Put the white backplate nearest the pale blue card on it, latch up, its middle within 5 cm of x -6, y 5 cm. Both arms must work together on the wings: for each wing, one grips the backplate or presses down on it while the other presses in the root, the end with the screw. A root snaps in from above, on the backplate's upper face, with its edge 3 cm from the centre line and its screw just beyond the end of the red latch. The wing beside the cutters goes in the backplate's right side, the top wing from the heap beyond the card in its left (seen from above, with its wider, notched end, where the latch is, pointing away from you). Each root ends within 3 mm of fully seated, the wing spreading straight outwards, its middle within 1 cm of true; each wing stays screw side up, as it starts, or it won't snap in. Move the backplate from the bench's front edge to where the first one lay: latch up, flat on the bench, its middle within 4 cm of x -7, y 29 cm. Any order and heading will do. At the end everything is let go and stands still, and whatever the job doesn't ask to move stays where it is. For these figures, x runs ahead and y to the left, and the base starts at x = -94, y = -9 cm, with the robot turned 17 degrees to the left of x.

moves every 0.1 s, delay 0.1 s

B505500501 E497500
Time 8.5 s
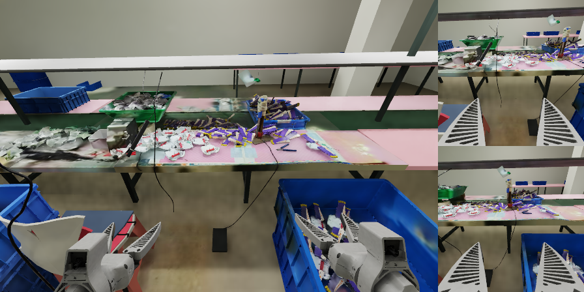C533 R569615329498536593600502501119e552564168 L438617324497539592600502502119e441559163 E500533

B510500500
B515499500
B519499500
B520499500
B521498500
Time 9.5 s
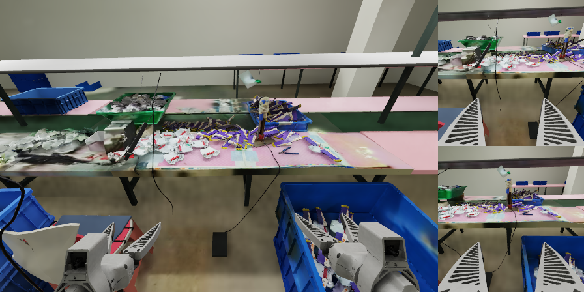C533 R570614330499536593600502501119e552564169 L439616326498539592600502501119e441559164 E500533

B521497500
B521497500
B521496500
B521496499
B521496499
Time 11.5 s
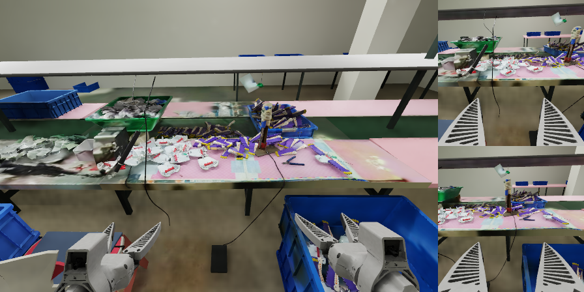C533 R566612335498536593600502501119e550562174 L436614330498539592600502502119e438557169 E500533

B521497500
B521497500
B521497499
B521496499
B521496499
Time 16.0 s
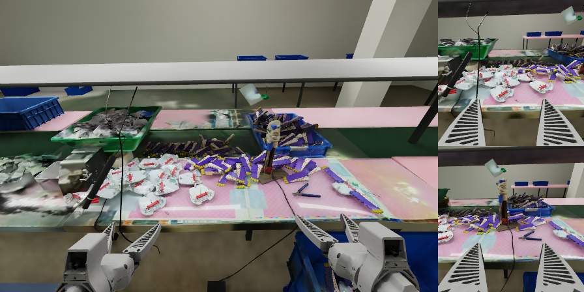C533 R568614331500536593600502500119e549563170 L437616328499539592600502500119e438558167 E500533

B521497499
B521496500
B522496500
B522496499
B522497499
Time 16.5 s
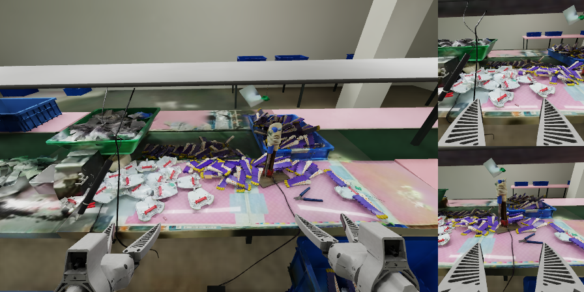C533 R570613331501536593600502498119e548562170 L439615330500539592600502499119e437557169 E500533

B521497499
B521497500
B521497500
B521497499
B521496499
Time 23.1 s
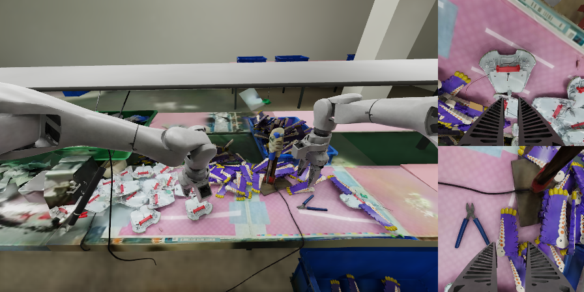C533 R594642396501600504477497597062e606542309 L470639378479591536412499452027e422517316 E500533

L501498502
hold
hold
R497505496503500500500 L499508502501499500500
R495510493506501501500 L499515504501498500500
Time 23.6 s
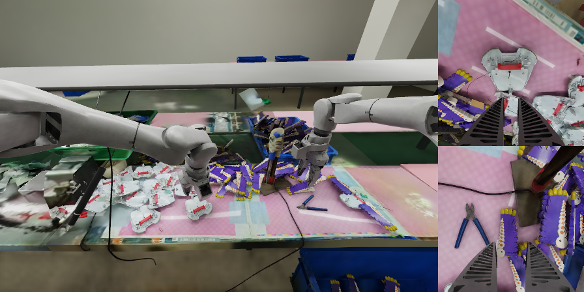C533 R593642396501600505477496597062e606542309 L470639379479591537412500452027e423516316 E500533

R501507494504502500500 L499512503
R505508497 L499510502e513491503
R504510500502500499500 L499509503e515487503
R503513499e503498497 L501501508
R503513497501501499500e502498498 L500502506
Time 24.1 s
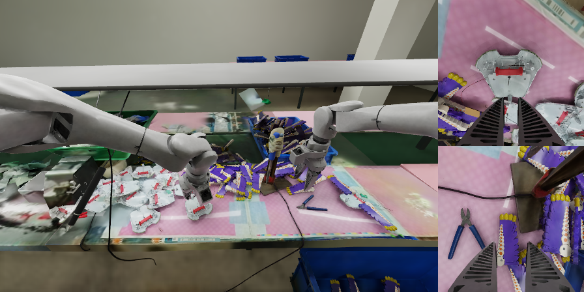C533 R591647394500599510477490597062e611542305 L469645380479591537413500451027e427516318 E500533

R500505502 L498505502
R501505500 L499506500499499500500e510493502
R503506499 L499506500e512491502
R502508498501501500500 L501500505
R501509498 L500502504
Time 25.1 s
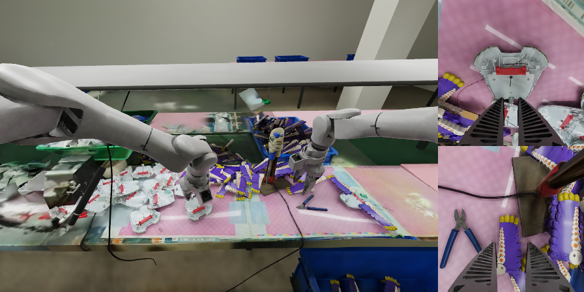C533 R590651394500599513477487597062e612542304 L469648381479591536413500450027e432514319 E500533

R504503498
R503502498
R503502498
R504502499
R504502499
R503502498500500500460 L500500500500500500473
R503502498500500500460 L500500500500500500473
R502502499500500499460 L500500500500500500492
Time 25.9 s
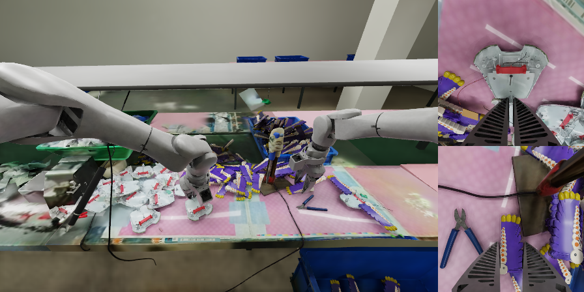C533 R591651394500599513478487597047e612542304 L469648381479591536414500450007e432513319 E500533

R502502499500500499460 L500500500500500500495
R502502499500500500460 L500500500500500500495
R502502499 L500500500500500500495
R502496498 L500499496
R502490498 L499498491
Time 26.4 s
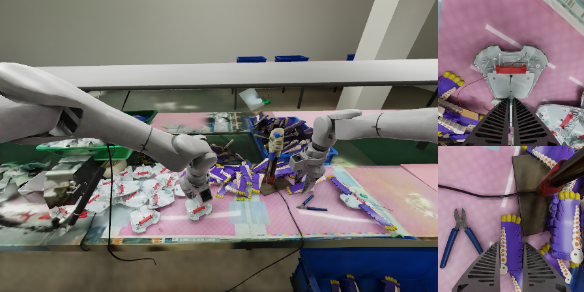C533 R591651394500599513478487597047e613542303 L469648381479591537414500450006e432513319 E500533

R503480494 L498496488
R505474493 L497495489
R507475493 L498495491
R506483496 L498497495e503490499
R504491499 L498492497e504486498
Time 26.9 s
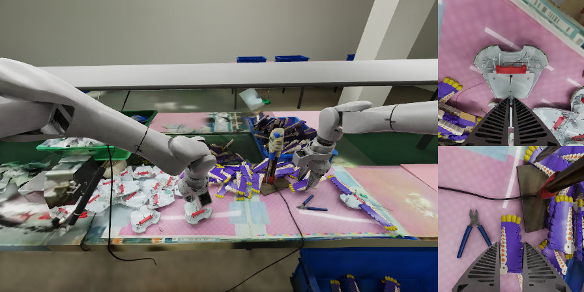C533 R591643391499599513478487597047e616538300 L468647376478591536414500449006e431511318 E500533

R503496501 L501487497
R503498501 L501488497
R502499501e498493503 L499491496
R502499500e498492503 L499493496
R498493505 L499494497
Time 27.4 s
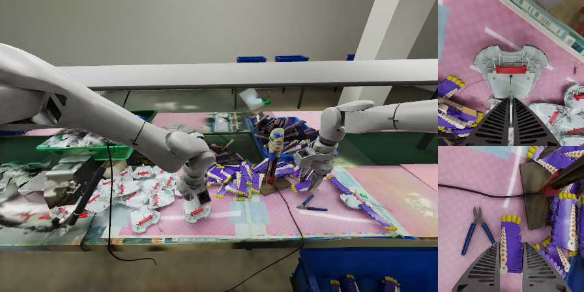C533 R593643390500599513478488597047e617536300 L468642375479591537413500450006e431506317 E500533

R499498501 L499494497e503489498
L499494497e504488497
L502492499
L501495499
L500499498
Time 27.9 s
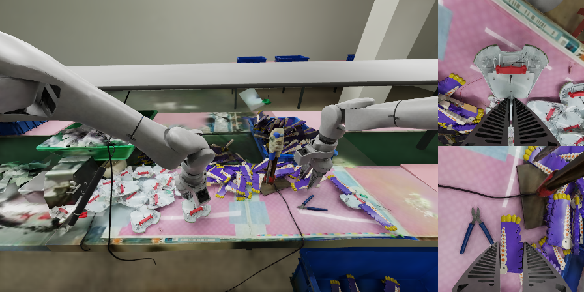C533 R593641390500599513478487597047e617535300 L468640374479591537414500450006e432502316 E500533

L500500498
hold
hold
R498500496 L511500499500504500495
R496499493 L523500499501508500495
R496498491 L533500499501512500495
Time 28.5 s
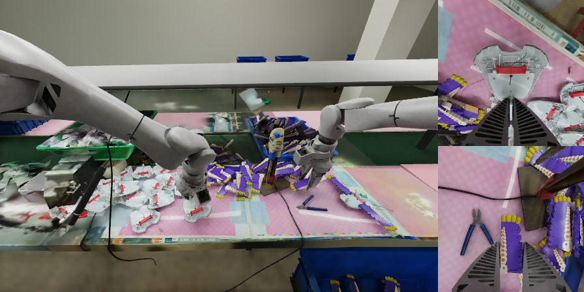C533 R591641389500599513477487597047e617535300 L470639373479590537412500452006e433502316 E500533

R496497490 L536500499501513500495
R496497489 L538500499501514499495
R497497489 L540500500501515499495
R498497490 L536500500501514500495
R497497491 L536501500501513500495
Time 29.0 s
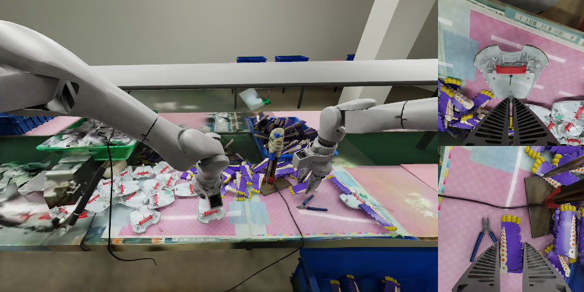C533 R588640384499599513477487597047e620533297 L487639373489590542404501472006e440502317 E500533

R497497490 L539501500501514500495
R497497491 L537500499501513500495
R497497491e503493497 L536501498501513500495
R497497490e503493496 L538502498501515500495
R495494493 L535502498501514500495
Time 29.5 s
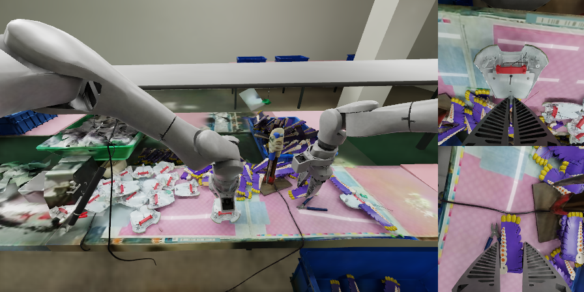C533 R585640378500599513477488597047e622532294 L504639373498589545400501494006e447502318 E500533

R495496491 L535502498501513500495
R495497488 L538503498501514500495e512509502
R496497490 L535504497501513500495e510509502
R500498496 L531506496501512500495
R502500500 L532505497501513499495
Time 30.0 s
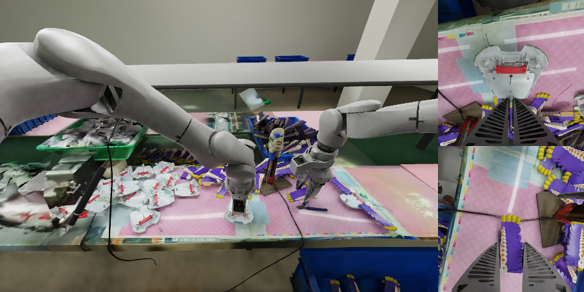C533 R581638373499599513477487597047e624530292 L521640373509588546401501516006e454504319 E500533

R503500501 L529504497501511500495
R503500500 L520503498500508500495
R503500500 L516506498500506500495
R503500500 L511509499501504500495
R502500501 L510510498500504500495
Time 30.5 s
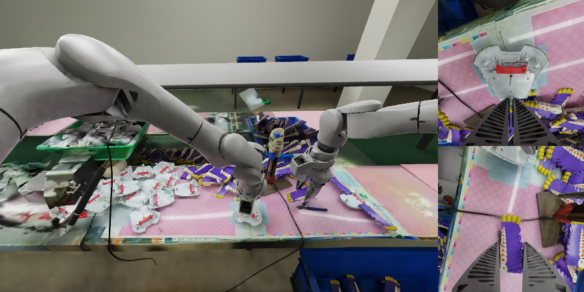C533 R582638373499599513478487597047e624530292 L531643372516588545405502530006e459506319 E500533

Re498495503 L507509499500503500495
Re498495503 L506507499
R498497502 L505507498500503500495
L505506499501503500495
L504506499
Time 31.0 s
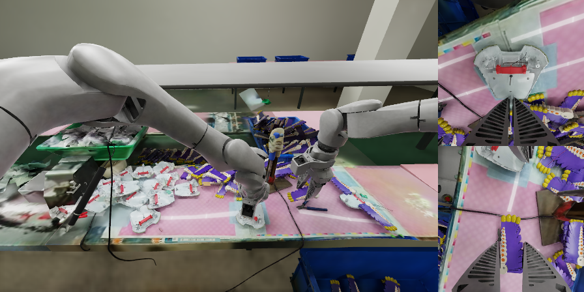C533 R582638373500599514478487597047e624529292 L534646372518588545406502533006e461509319 E500533

L505505499500502500495
L504504501
L502503500
L501502499
L501501499
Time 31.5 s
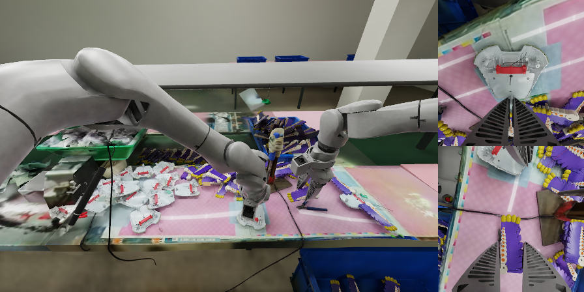C533 R582638373500599513478487597047e624529292 L536647372518588545406502534006e462510320 E500533

L501501499
L501501499
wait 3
L500501499500501500519
L500501499500501500519
L500501499500500500515
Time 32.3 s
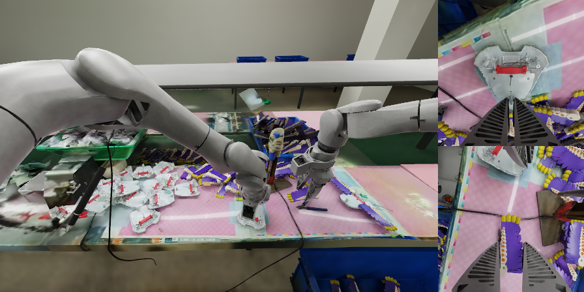C533 R582638373500599513478487597047e624529292 L536648372519587545407502535015e462510320 E500533

hold
hold
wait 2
L497496492503500501500
L493494484505499501500
L495495488504500501500
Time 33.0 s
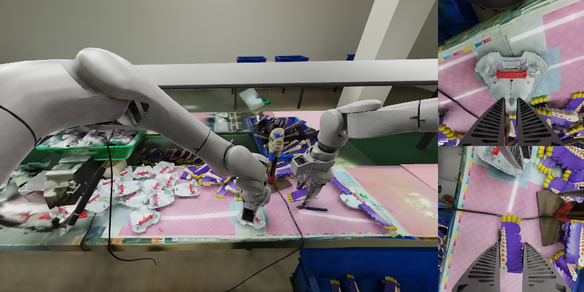C533 R582638373500599513478487597047e624529292 L535647369518587547406500535023e462510319 E500533

L496495491503500501500
L495495491504499501500
L496496489503499501500
L497497491503500500500
L498497494
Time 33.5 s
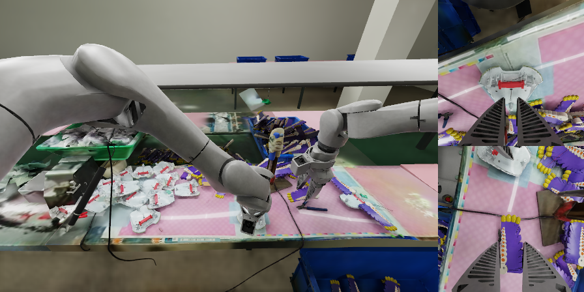C533 R582638373500599513478487597047e624529292 L533646363516584552406496534023e463509319 E500533

L497497494502500501500
L498497496
L498498496
L498497496502500500500
L498497497
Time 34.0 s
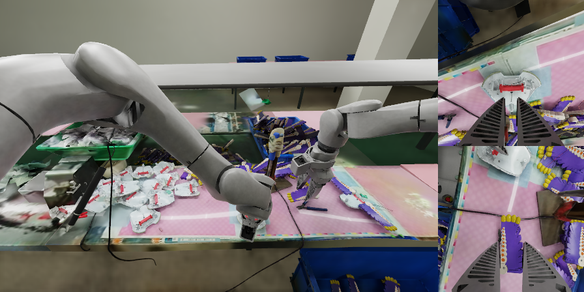C533 R582638373500599513478487597047e624529292 L532645360515583554406495534023e464509319 E500533

L499499498
hold
hold
hold
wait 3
R486500500499503499490 L500500501500500500477
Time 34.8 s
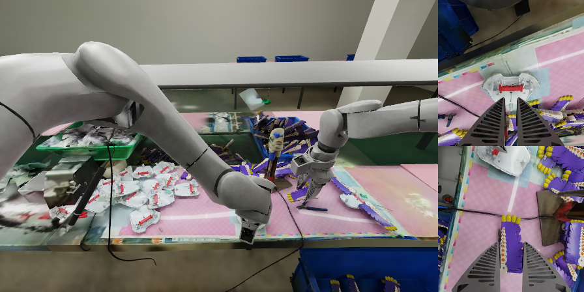C533 R582638373500599513478487597047e623529292 L531644360515582555406495534023e464509319 E500533

R472500499497505499490 L500501501500500500477
R471501499497504499490 L500502501500500500495
R477503498498504499490 L500502501
R473503499498505499490 L500503500
R467503498497506499490 L501504500
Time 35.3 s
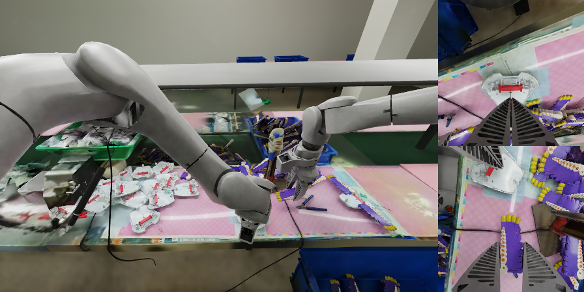C533 R570637373501600510485490598047e617528301 L531644360515582555406494534000e464509319 E500533

R465504498497506498490 L501504500
R480504498498504498490 L501503499
R479503499498504499490 L501502499
R471502501498506499490 L501503500
R465503501497507499490 L501504500
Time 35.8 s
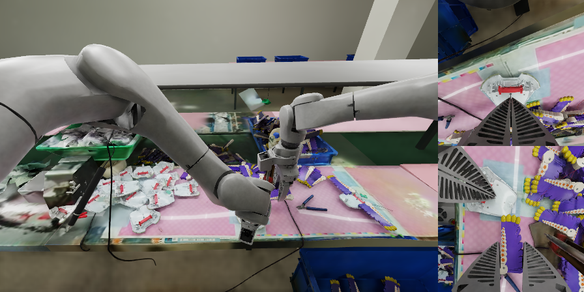C533 R555637373503600506494494600047e606529310 L531645360515582555406494534000e464510319 E500533

R478504499498505499490e479512513 L501503500
R478504500498504499490e477512512 L501503500
R472505500496506498490 L501503500
R465504501496507499490 L501503500
R476504500497504499490 L501503500
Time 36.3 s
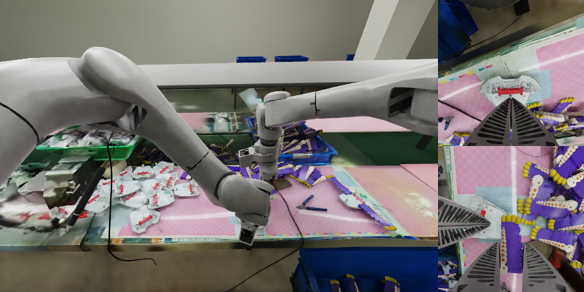C533 R540638375505600502504498600047e591533318 L531647360515582555406494534000e465511319 E500533

R477504500497505499490 L501503500
R470504502497508499490 L501503500
R464504502496508499490 L501504500
R463506498496510500490 L501504500
R461506496496512501490 L501504500500501500500
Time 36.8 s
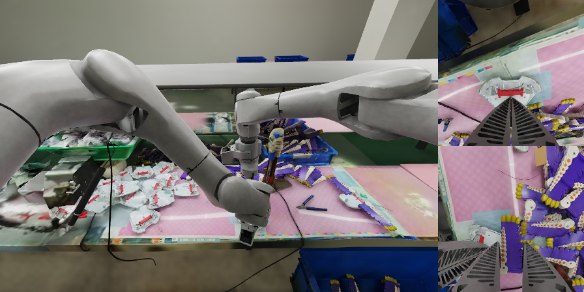C533 R526638377506600497515502599047e573537323 L531648360515582555406494534000e465511319 E500533

R471507494497509500490e463504500 L501503500
R476508491497510501490e471503499 L501504500
R480504495499511501490 L501505499
R486504495499509501490 L500505499
R492508489498507500490 L499505498
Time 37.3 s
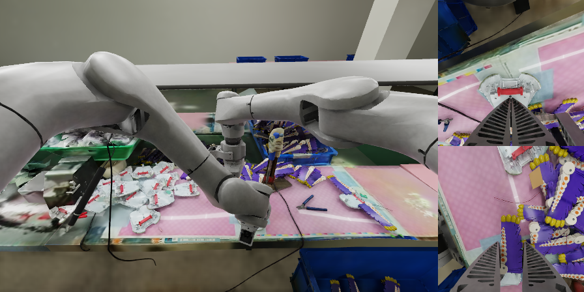C533 R512641375503600492533507594047e557540322 L532648361516581556407494535000e465512319 E500533

R495509488498506500490 L499504497
R497509489499505500490 L499504497
R501508491499503500490e504498501 L499504497
R505507491e507495502 L499504497
R505500500 L499504497
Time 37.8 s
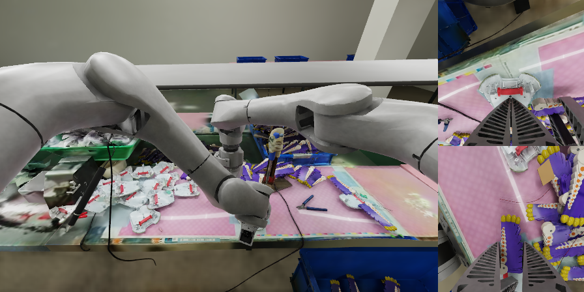C533 R510645369502599490540509591047e555543322 L532648361516581556407494535000e465512319 E500533

R504501498 L499504497
R504502497 L499504497
R505503495 L499504497
R504504495e505493502 L499504497
R503503496e503492501 L499504497
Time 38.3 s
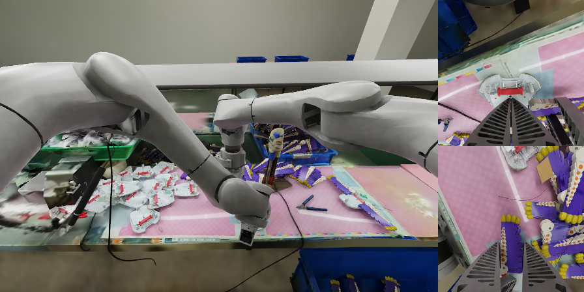C533 R512646368502599490540509591047e558542322 L532648361516581556407494535000e465512319 E500533

R499497505 L499504497
R499498502 L499504497
L499504497
L499504497
L499504497
L499504497
L499504497
R500502500501500501490 L499504497
R500505500 L499504497
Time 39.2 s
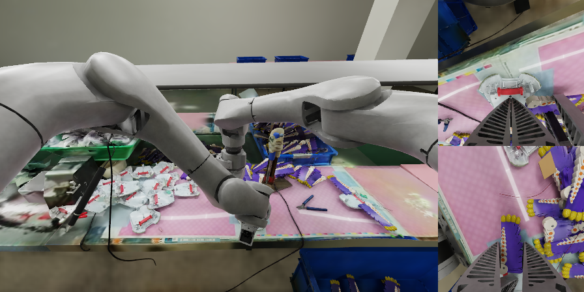C533 R512646368502600491540508591047e559540323 L532648361516581556407494535000e465512319 E500533

R502508498 L499504497
R501509497500500500490 L499504497
R501506498e502494501 L499504497
R500506496e501492501 L499504497
R500503501 L498504497
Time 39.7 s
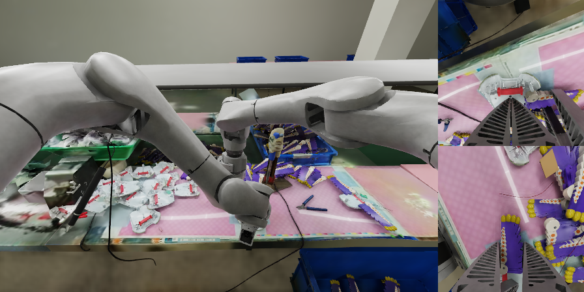C533 R512648368501600492540508591047e560540323 L532648361516581556407494535000e465512319 E500533

R500504501 L498504497
R501506501 L498504497
R501507500 L498504497
R501507500e498495501 L498504497
R500505500e498493501 L498504497
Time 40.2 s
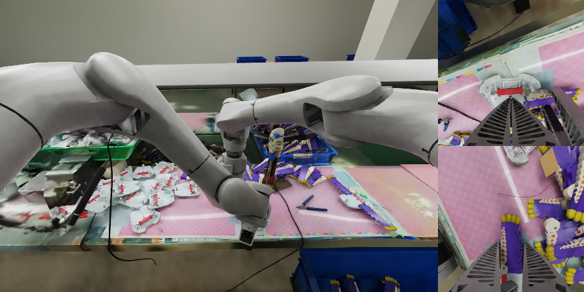C533 R512650368500600492540508591047e560539323 L532648362516581556407494535000e465512319 E500533

L498505497
L498505497
L498504497
L498504497
L498504497
L498504497
L498504497
R501500500500500500514 L498504497
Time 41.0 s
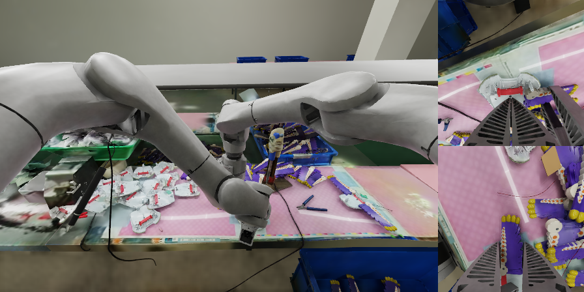C533 R512651368501600492540507591046e559538323 L532648362516581556407494535000e465512319 E500533

R501500500500500500512 L498504497
R501501500500500500511 L498504497
R500501500 L498504497
L498504497
L498504497
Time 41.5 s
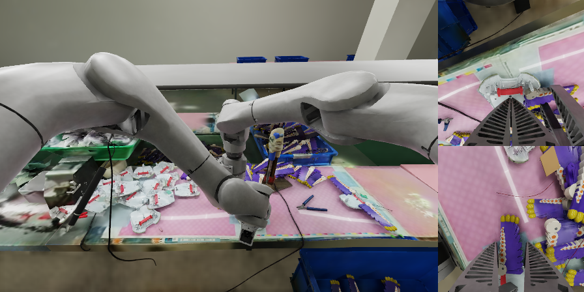C533 R513650369501600492540507591056e559537323 L532648362516581556407494535000e465512319 E500533

L498504497
R500493500 L498504497
R500485501500499500500 L498504497
R501484503501498500500 L498504497
R503487504501497499500 L498504497
R505487507503493499500 L498504497
R504485511505489499500e507475501 L498504497
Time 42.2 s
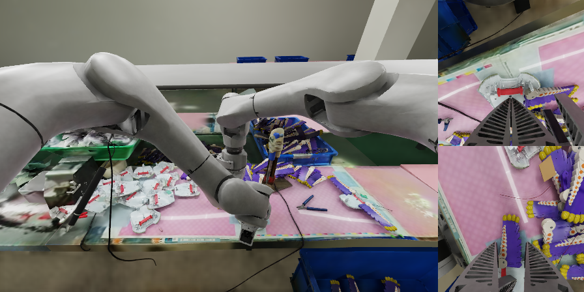C533 R512645369501600493536506593056e561533323 L532648362516581556407494535000e465512319 E500533

R506486515506485499500e510473501 L498504497
R503487518508482499500 L498504497
R505490516508482499500 L498504497
R507491516507482499500 L498504498
R507491516507482499500 L498504498
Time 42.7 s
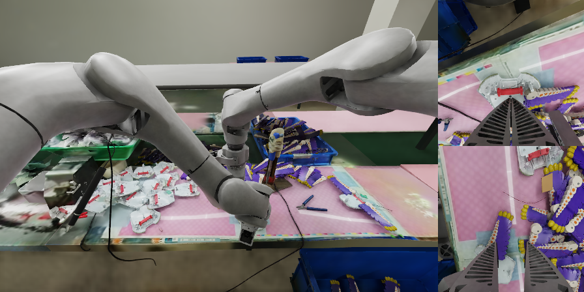C533 R515640376504600505508495600056e566522323 L532648362516581556407494535000e465512319 E500533

R505491515507482499500 L498504497
R506492515508482499500 L498504497
R506492516508482499500 L498504497
R506494514507482499500 L498504498
R505495514507482500500e520494496 L498504498
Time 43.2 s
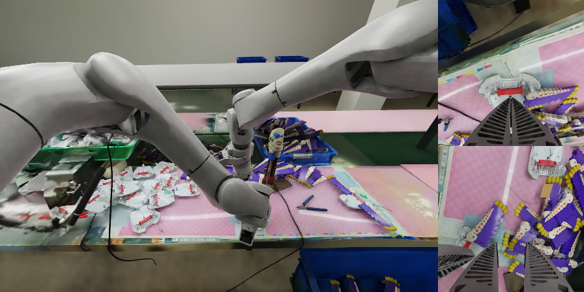C533 R519637383502598518475483595056e574515322 L532648362516581556407494535000e465512319 E500533

R505498512507482500500e521497495 L498504497
R506502510507482499500 L498504497
R505503510507482499500 L498504498
R504502510507482500500 L498504498
R505502510507482500500 L498504497
